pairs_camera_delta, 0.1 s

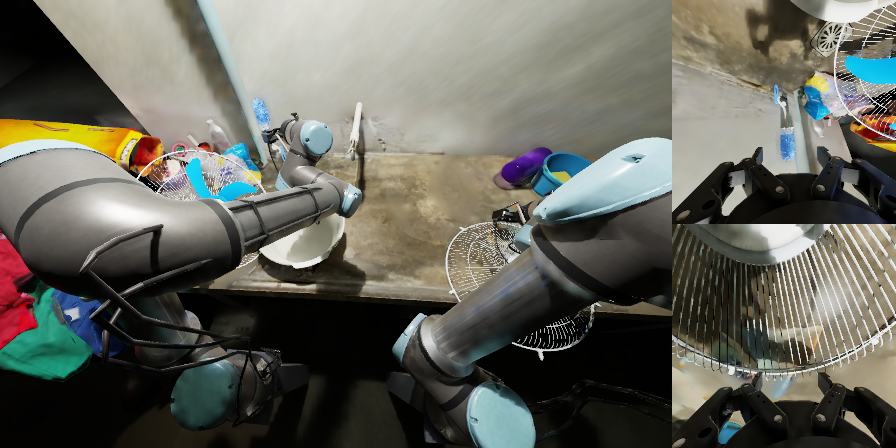R 617 -3 828, 16 17 97, -95 -26 20, 88. L -189 -320 782, -48 -39 78, -85 44 -30, 87. Camera 772, -5 -51 -86

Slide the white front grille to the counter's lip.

R: position x=-2 y=+9 z=-8 rotation rx=+0.0 ry=+0.6 rz=+1.1 | L: position x=+0 y=+0 z=+0 grip=+1
